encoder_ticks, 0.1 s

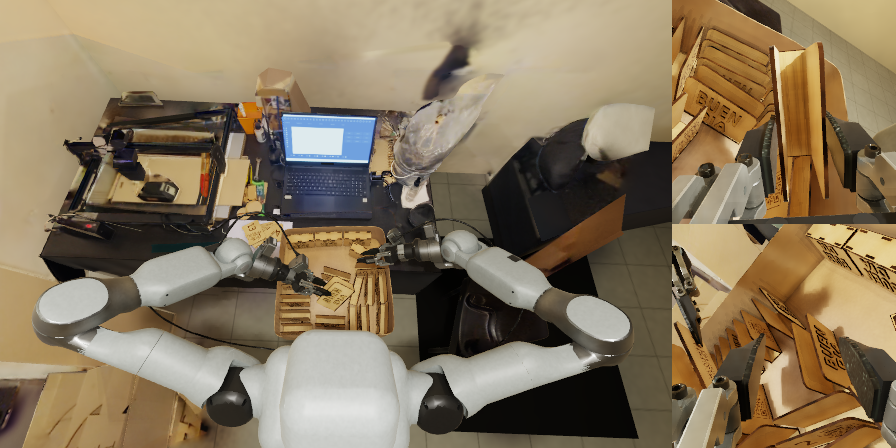R joints -107 -29 50 111 110 -18 -45, 370 -79 182, -1 88 -48, 68 -35 -65, 51. L joints 101 34 -47 -125 -103 11 44, 256 29 199, -20 -85 -49, -81 -14 57, 29. Camera 71 13 1158, 39 0 -92, 3 -100 2
827,1719,2615,3309,3305,1843,1540,51,3197,2432,1512,625,871,2172,2553,29

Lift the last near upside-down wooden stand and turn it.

828,1676,2629,3289,3291,1833,1551,52,3181,2467,1485,615,887,2203,2532,18
